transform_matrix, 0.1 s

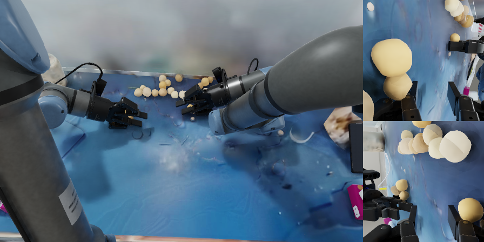R 582 -10 33, -4 88 -47, 2 -47 -88, 40. L 524 120 31, 11 -88 -46, 7 -46 89, 39. Camera 4 3 711, 61 -2 -79, 3 -100 4
right matrix: 0.999 0.023 -0.038 0.582 0.044 -0.467 0.883 -0.010 0.002 -0.884 -0.468 0.033; gripper: 0.040
left matrix: 0.992 0.066 0.110 0.524 0.128 -0.455 -0.881 0.120 -0.008 0.888 -0.460 0.031; gripper: 0.039

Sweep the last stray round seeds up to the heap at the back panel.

right matrix: 0.999 0.020 -0.040 0.615 0.044 -0.468 0.883 -0.010 -0.001 -0.884 -0.468 0.032; gripper: 0.039
left matrix: 0.993 0.060 0.097 0.577 0.114 -0.456 -0.883 0.125 -0.008 0.888 -0.460 0.031; gripper: 0.040
